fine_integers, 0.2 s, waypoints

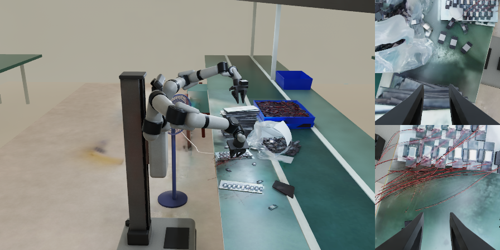R 437 -142 60, -14 40 -91, 95 30 -2, 29. L 500 220 246, 12 -49 -86, -97 -26 1, 29. Base. Camera 249 -1806 834, -3 94 -34, 100 3 0
43721,-14224,6025,-16317,-22242,-3424,2907,49950,21974,24605,21836,-16741,5811,2943,0,0,0

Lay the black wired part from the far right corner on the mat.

47090,-9224,6395,-17300,-21687,-3617,2939,49954,21966,24576,21761,-16689,5647,2982,0,0,8
